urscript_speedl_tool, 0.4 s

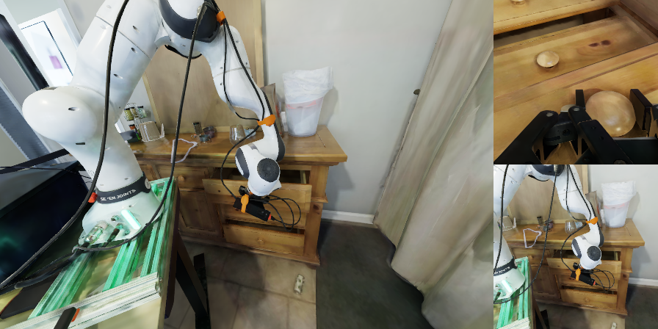R -29 493 589, -21 78 59, -88 -41 23, 47. Camera 299, -5 46 89, 99 10 0

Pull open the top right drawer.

speedl(in_tool([0.101, 0.001, -0.058, 0.00, 0.00, 0.00]), a=5)
rq_move(236)
